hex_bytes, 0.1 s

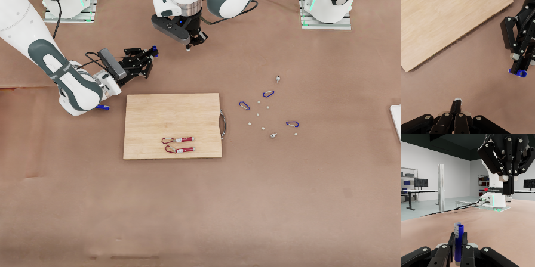R -161 944 618, 78 -1 62, 62 1 -78, 13. L -35 872 598, -2 100 -4, -82 1 57, 2. Camera 1030, 0 95 32, 100 0 0

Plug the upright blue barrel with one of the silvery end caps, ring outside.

800800800800800800FFF8518967DD7F67EE8DBFFF
